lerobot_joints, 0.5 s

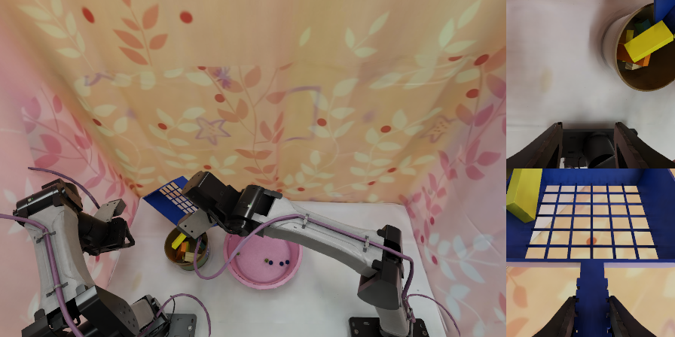R joints 68 117 119 -48 23 -87, 263 168 294, 60 46 -65, 30 62 72, 20. L joints 37 72 72 -91 13 28, 167 389 221, 12 -19 -97, 15 -97 21, 35. Camera -83 23 859, 62 4 -79, 2 -100 -3
{"right_j1.pos": 68.0, "right_j2.pos": 116.6, "right_j3.pos": 119.1, "right_j4.pos": -47.6, "right_j5.pos": 22.8, "right_j6.pos": -86.9, "right_grip.pos": 22, "left_j1.pos": 37.3, "left_j2.pos": 71.7, "left_j3.pos": 71.6, "left_j4.pos": -90.6, "left_j5.pos": 13.2, "left_j6.pos": 28.1, "left_grip.pos": 39}

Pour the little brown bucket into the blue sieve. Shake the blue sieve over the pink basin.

{"right_j1.pos": 68.8, "right_j2.pos": 114.4, "right_j3.pos": 117.5, "right_j4.pos": -48.1, "right_j5.pos": 26.7, "right_j6.pos": -87.8, "right_grip.pos": 0, "left_j1.pos": 37.3, "left_j2.pos": 71.7, "left_j3.pos": 71.6, "left_j4.pos": -90.6, "left_j5.pos": 13.2, "left_j6.pos": 28.1, "left_grip.pos": 40}
